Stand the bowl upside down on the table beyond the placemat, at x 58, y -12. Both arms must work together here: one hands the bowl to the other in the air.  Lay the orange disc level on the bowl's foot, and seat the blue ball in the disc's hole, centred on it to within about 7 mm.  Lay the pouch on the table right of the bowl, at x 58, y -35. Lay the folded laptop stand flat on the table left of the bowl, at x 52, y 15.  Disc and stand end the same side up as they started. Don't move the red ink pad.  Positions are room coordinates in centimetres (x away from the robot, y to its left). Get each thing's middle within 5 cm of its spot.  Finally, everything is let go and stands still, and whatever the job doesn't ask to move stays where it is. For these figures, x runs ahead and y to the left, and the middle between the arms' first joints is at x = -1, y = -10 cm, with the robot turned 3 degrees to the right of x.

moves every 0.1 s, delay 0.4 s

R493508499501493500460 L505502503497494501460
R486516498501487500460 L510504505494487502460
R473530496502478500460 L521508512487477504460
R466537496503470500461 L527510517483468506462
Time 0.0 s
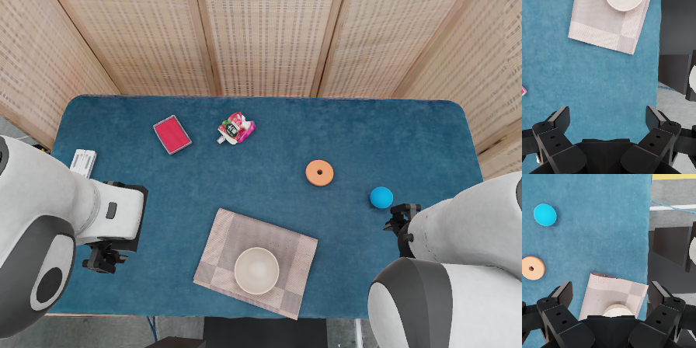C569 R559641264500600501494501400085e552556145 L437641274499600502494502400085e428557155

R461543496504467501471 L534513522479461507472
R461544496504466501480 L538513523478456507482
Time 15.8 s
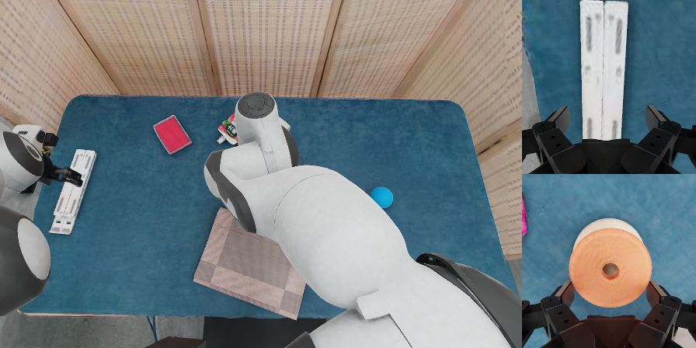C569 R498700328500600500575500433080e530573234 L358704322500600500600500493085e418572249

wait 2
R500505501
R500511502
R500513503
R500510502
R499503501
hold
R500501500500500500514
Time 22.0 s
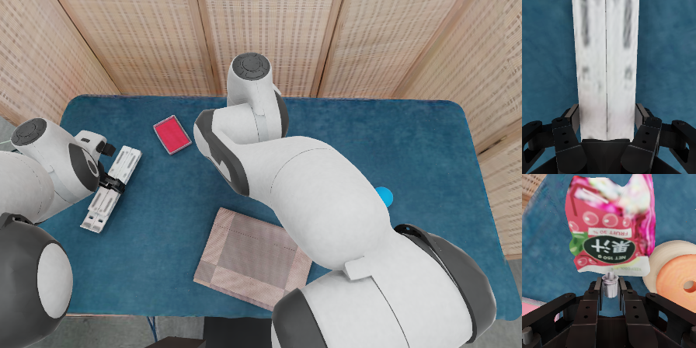C569 R493692351489599513565517426017e532580241 L395710321501600500593499463059e430567245

R557506468 L554501500500510501490
R557505469 L538508500500507501490
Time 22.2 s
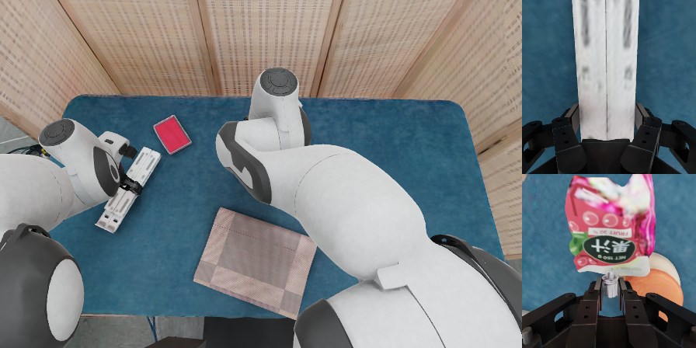C569 R506693345489599513565517426017e537574237 L408710320500600500589500455059e434566243

R558505468 L524513500500504500490
R548516473 L504515501
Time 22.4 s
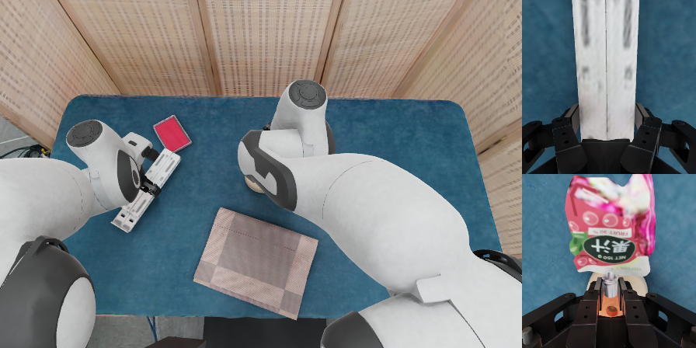C569 R515694340489599513565517426017e541570235 L418710320501600500586499449059e437565242

R539528477 L501513503
R518538489 L500506503
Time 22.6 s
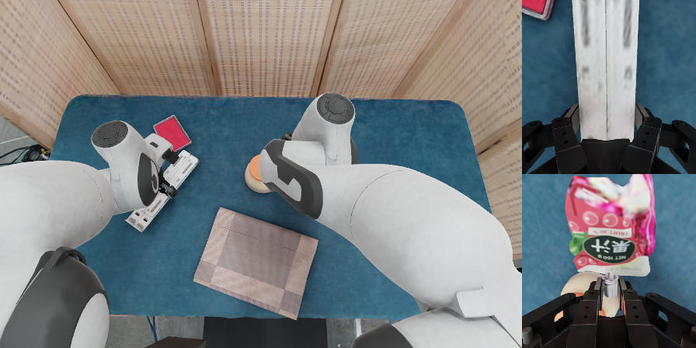C569 R531696331489599513565517426017e546566231 L432711319500600500582500442059e440566241

R504539498 L500502502
R496526503 L501500502500500500525
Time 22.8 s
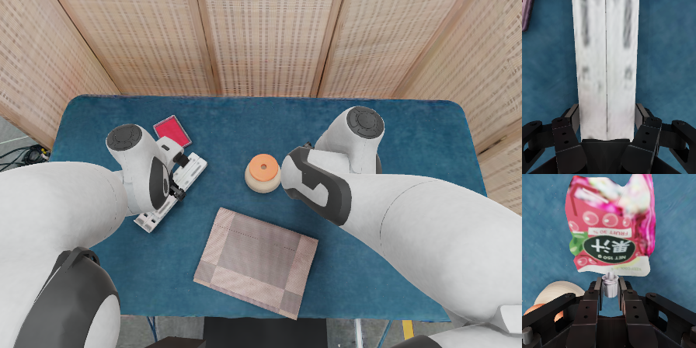C569 R540697327489599513565517426017e550564229 L433714319500600499581500441059e441566242

R499515502 L501500502500500500525
R503503501 L501500502500500500525
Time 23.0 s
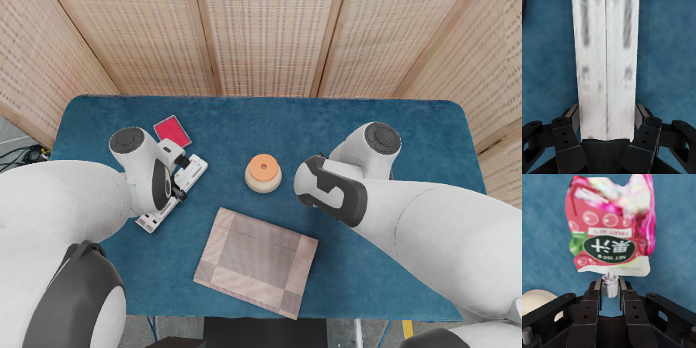C569 R548706321489599513565517426017e552566232 L433717319500600500581500441059e442568244

R502501500 L500501501500500500519
R500501500500500500522 L500501501500500500510
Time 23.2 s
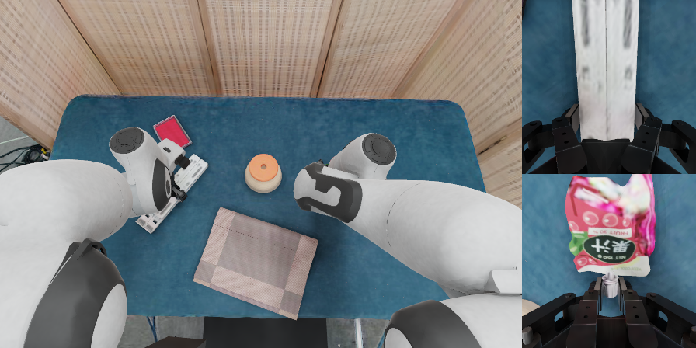C569 R546714322489599513565517426017e553569235 L432717319500600500581500441059e442568244

R501501500500500500522
R501500500500500500522
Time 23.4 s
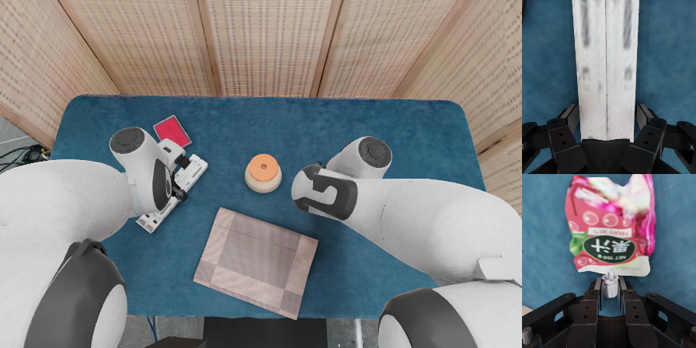C569 R547714322489599513565517426017e553570237 L433716319500600500581500441075e442568244

R501501500500500500514
R501501500500500500505
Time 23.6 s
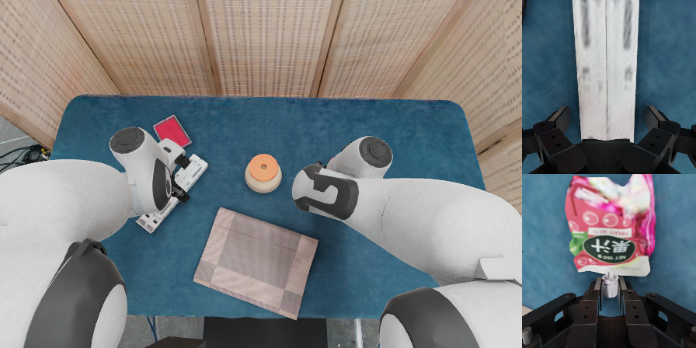C569 R547714322489599513565517426017e553570237 L433717319500600500581500441085e442568244

hold
hold
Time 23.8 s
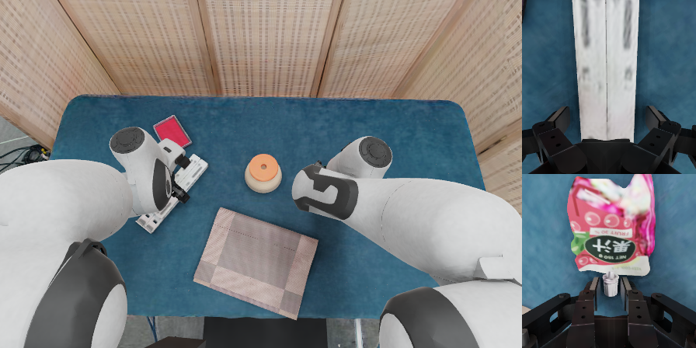C569 R547714322489598513566517426029e553570237 L433717319500600500581500441085e442568244

hold
hold
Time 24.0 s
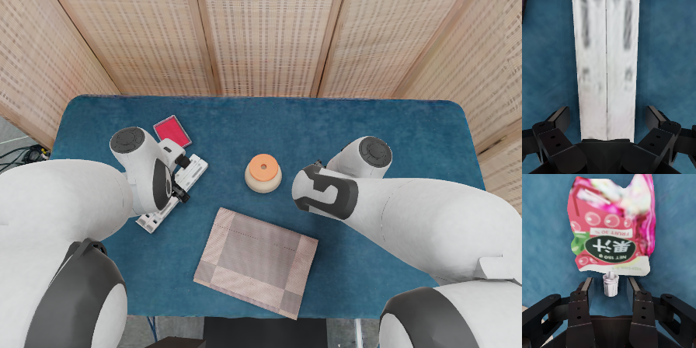C569 R547715322489599513566517427039e553570237 L433717320500600500581500441085e442568244

R501492499 L500490500
R500483500 L500481500
R510469496499500499500 L497462494
R520463493498500498500 L493451487
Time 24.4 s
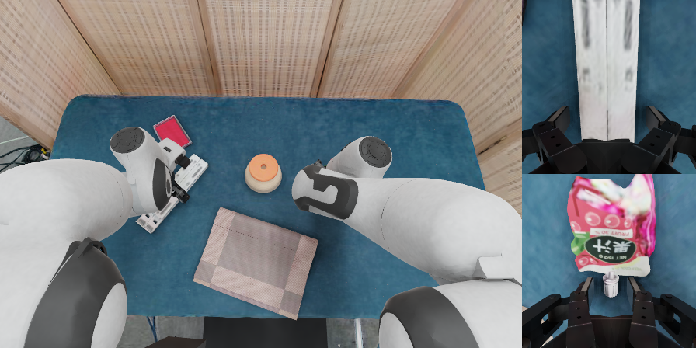C569 R547715322489598513566517427039e553570237 L433717320500600500581500441085e441568244

R541477488496500497540 L486450478
R554493486494500496540 L481456473
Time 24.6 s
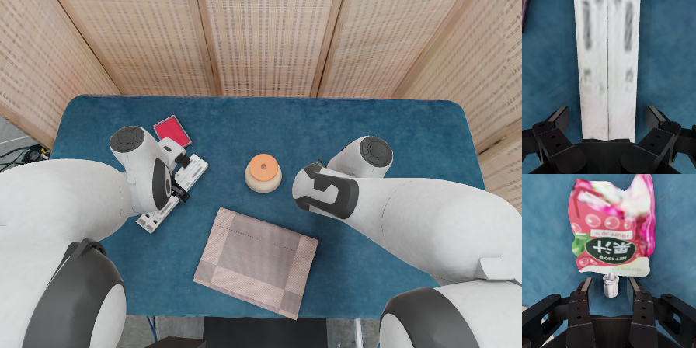C569 R547712323488598513566518427039e553569235 L433713320500600500581500441085e441566242

R562504486494500495540 L485472477
R559500488495500495535 L492481484
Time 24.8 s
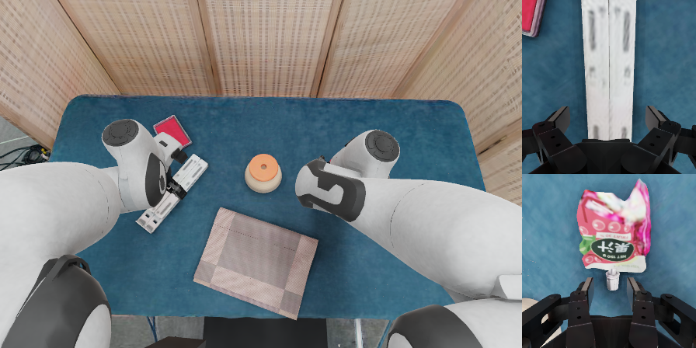C569 R551704322489599512566516426039e554565231 L431704319500600500581500441085e439561235

R549498490496500495526 L499494493
R544499490496500496518 L500499497
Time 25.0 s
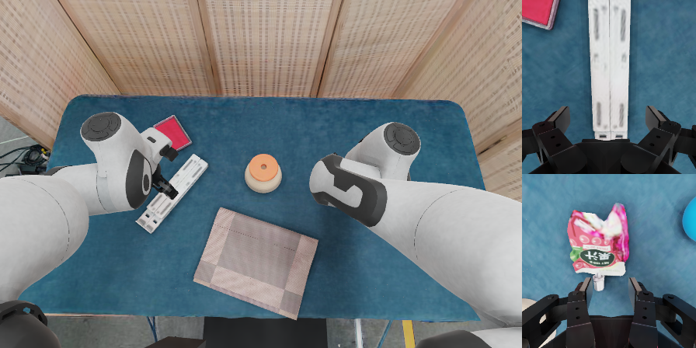C569 R562702319492599508566512426050e556563228 L427694314500600500581500441085e435556226

R531500493497500497509
R521500495497500498500
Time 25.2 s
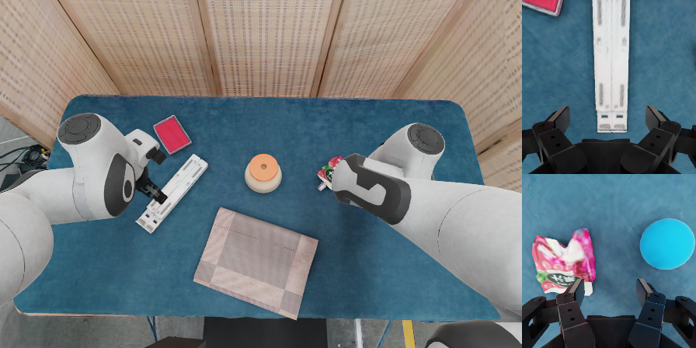C569 R575702316495600505566507425068e559563228 L425689311500600500581500441085e432553220

R508500498
hold
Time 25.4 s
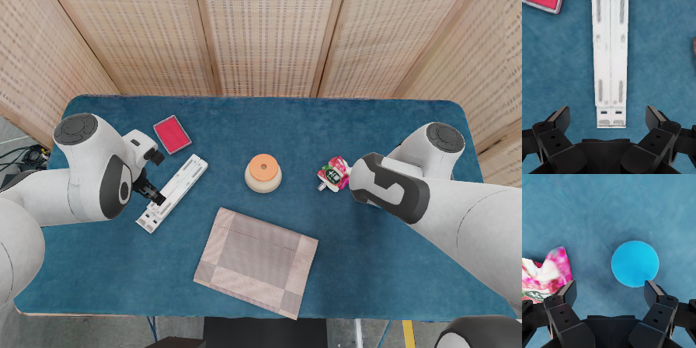C569 R585702314499600502566503425085e561563228 L425689310500600500581500441085e432553219

hold
hold
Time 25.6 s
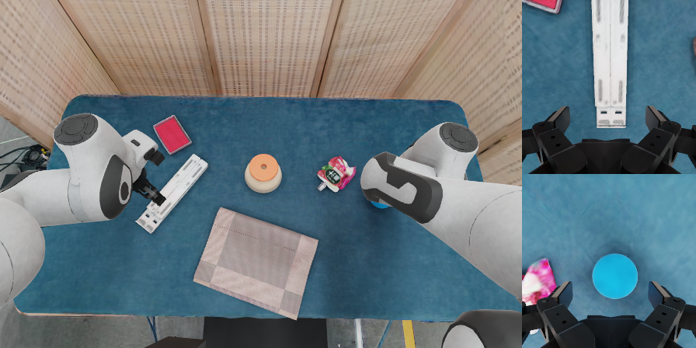C569 R590702313500600500566500425085e562564228 L425689310500600500581500441085e432553219

hold
hold
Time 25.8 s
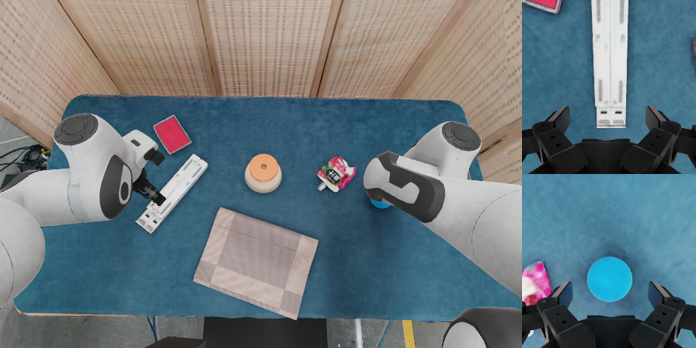C569 R590702313500600500566500425085e562564228 L425689310500600500581500441085e432553219

R499511499
R498523499
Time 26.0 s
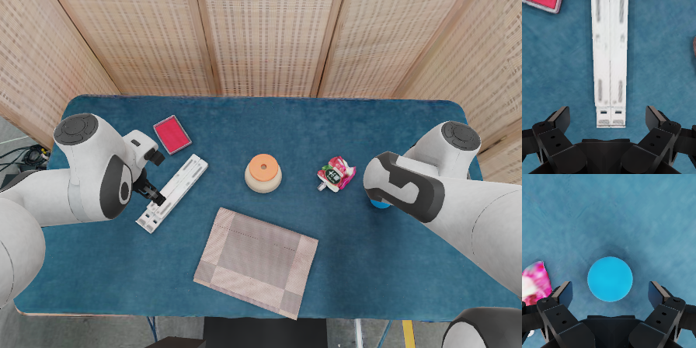C569 R590702312500600500566500425085e562564228 L425689310500600500581500441085e432553219

R498530500
R499526501
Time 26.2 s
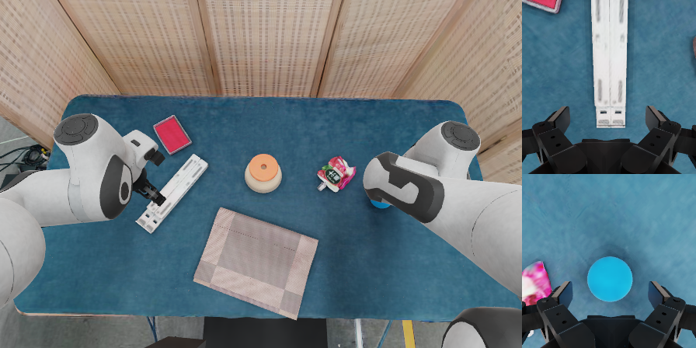C569 R590702312500600500566500425085e562564228 L425689310500600500581500441085e432553219

R500511502501500501460
R500501501501500501460
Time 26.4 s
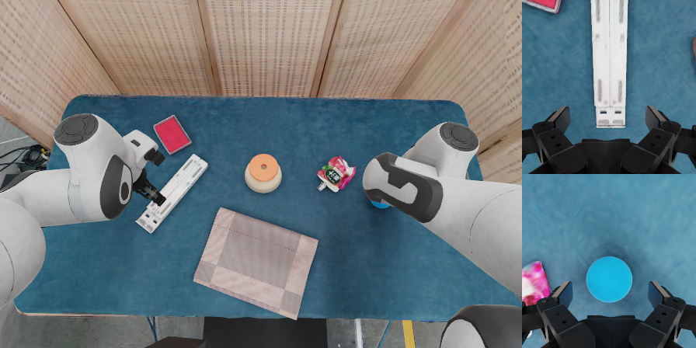C569 R590706312501600499566499425085e563566231 L425689310500600500581500441085e432553219

R499498501501500501460
R499499500500500501460
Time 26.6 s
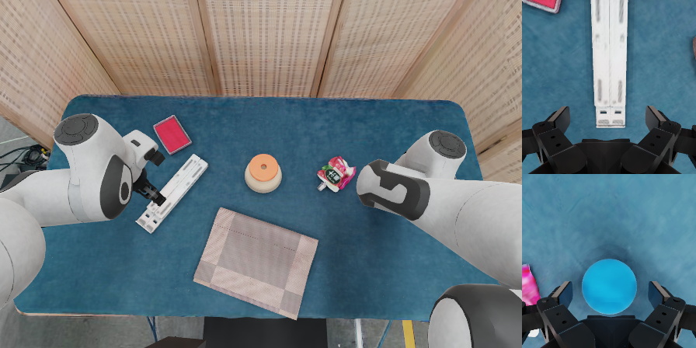C569 R590713312501600499566499425085e563568234 L425689310500600500581500441085e432553219

R499500499500500501460
R499500499500500500460
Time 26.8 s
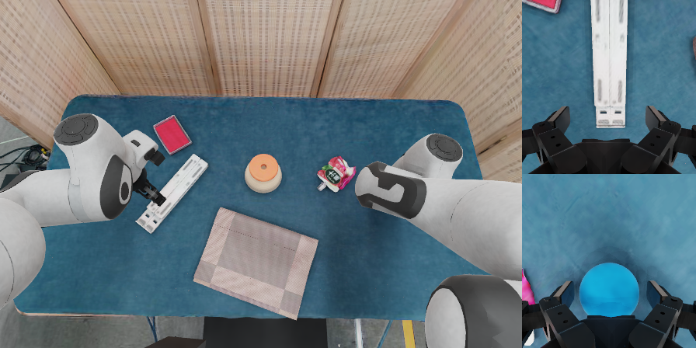C569 R590714312501600499566499425077e563569235 L425689310500600500581500441085e432553219

R499500500500499500460
R499500500500499500460
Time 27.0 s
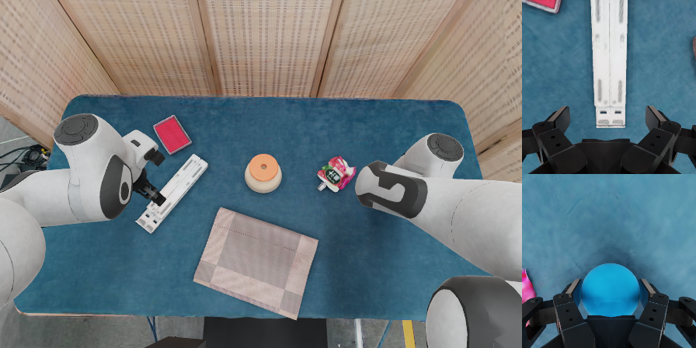C569 R590713312500600500566499425054e563569235 L425689310500600500581500441085e432553219

R500500500500500500460
R500490500
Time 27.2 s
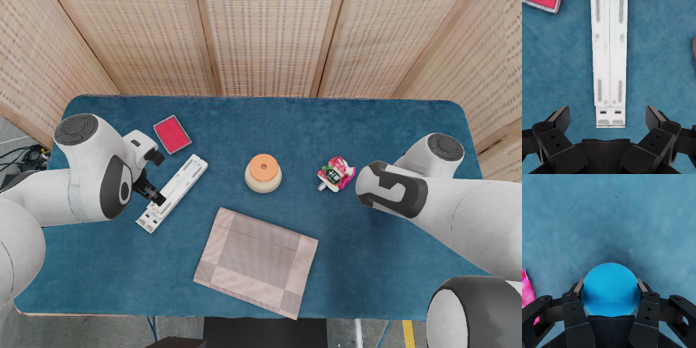C569 R590713312500600499566499425051e563569235 L425689310500600500581500441085e432553219

R500480500
R493460501
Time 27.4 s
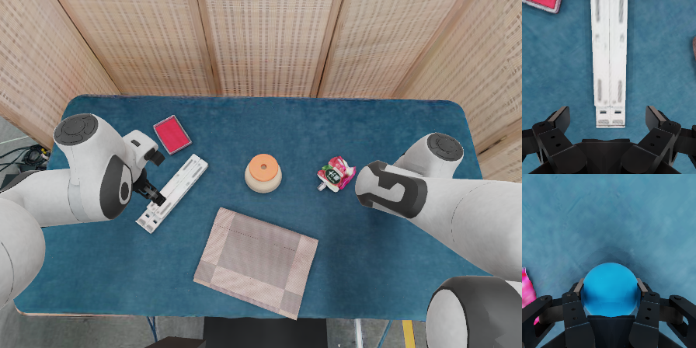C569 R590713312500600499567499425051e563569235 L425689310500600500581500441085e432553219

R485450501
R461461506
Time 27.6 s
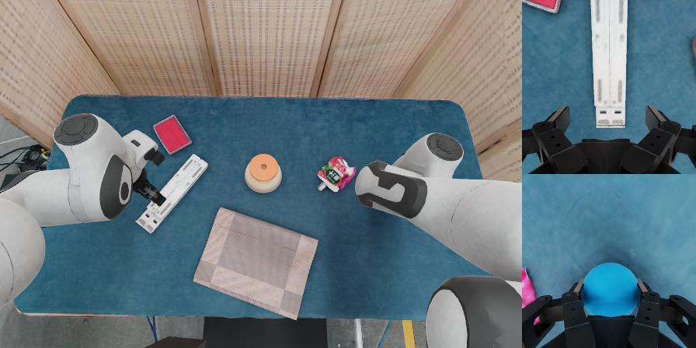C569 R590713312500600499566499425051e563568234 L425689310500600500581500441085e432553219

R444480510
R433497513
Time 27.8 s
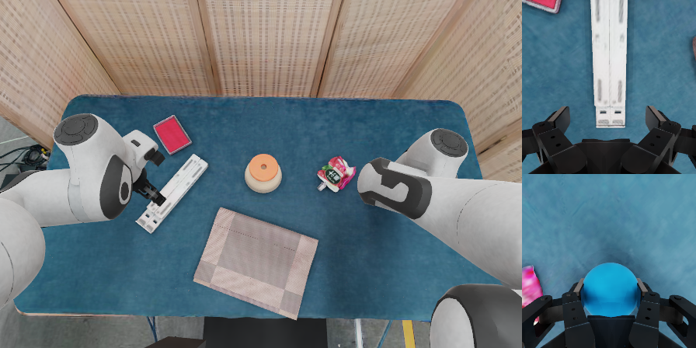C569 R589705313500600500566500425051e562565230 L425689310500600500581500441085e432553219

R437498515
R441495515
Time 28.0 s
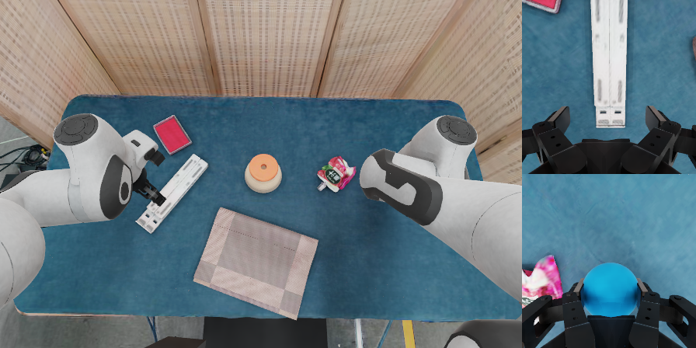C569 R583694314500600500566500425051e560561225 L425689310500600500581500441085e432553219

R440496515
R436497515
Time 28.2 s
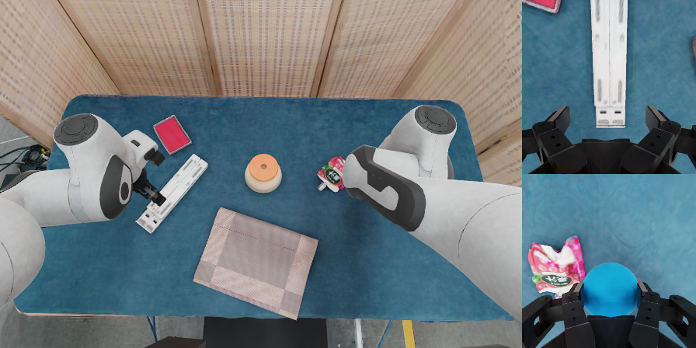C569 R567694317500600500567499425051e556561224 L425689310500600500581500441085e432553219

R437497516
R439496516
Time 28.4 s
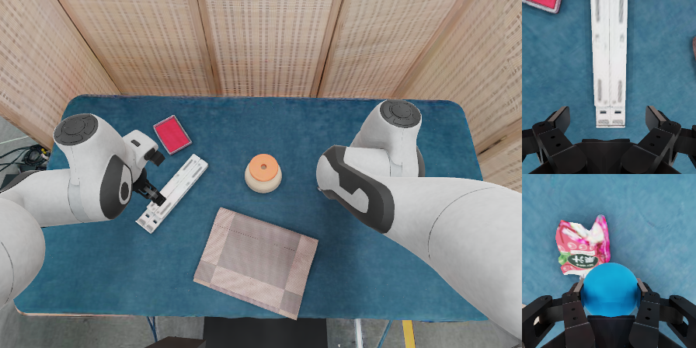C569 R554693321500600500567500425051e552561225 L425689310500600500581500441085e432553219

R439496516
R443496515
